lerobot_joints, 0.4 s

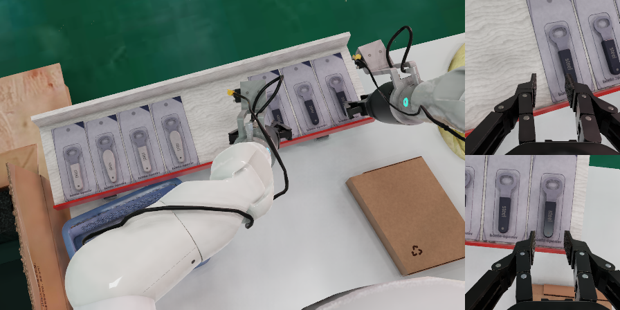R joints -71 47 87 77 -104 -64 119, 552 -278 171, 39 6 -92, 10 -99 -2, 34. L joints 76 -91 -85 -65 120 58 -152, 562 -88 148, 44 -25 -86, -24 -96 16, 34. Camera 226 73 1201, 27 -7 -96, -27 -96 0
{"right_j1.pos": -70.6, "right_j2.pos": 47.0, "right_j3.pos": 87.4, "right_j4.pos": 76.9, "right_j5.pos": -103.9, "right_j6.pos": -64.2, "right_j7.pos": 118.9, "right_grip.pos": 35, "left_j1.pos": 76.3, "left_j2.pos": -91.1, "left_j3.pos": -84.8, "left_j4.pos": -65.0, "left_j5.pos": 120.1, "left_j6.pos": 57.7, "left_j7.pos": -152.5, "left_grip.pos": 35}

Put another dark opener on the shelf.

{"right_j1.pos": -70.6, "right_j2.pos": 47.0, "right_j3.pos": 87.4, "right_j4.pos": 76.9, "right_j5.pos": -103.9, "right_j6.pos": -64.2, "right_j7.pos": 118.9, "right_grip.pos": 35, "left_j1.pos": 75.3, "left_j2.pos": -78.4, "left_j3.pos": -84.0, "left_j4.pos": -76.7, "left_j5.pos": 117.3, "left_j6.pos": 55.1, "left_j7.pos": -142.9, "left_grip.pos": 35}
